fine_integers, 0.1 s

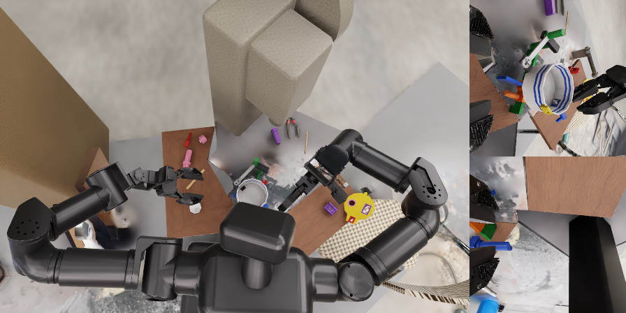R 235 -118 141, -53 50 -69, -52 45 73, 29. L 279 181 182, 8 -82 -57, -100 -9 0, 54. Camera 20 58 1302, 32 1 -95, 6 -100 1
23490,-11795,14107,10868,-24041,-10479,2897,27905,18065,18167,17290,-15756,9045,5439

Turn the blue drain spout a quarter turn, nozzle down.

24221,-8638,13446,9766,-21608,-13637,2968,27910,18076,18160,17284,-15769,9056,5506
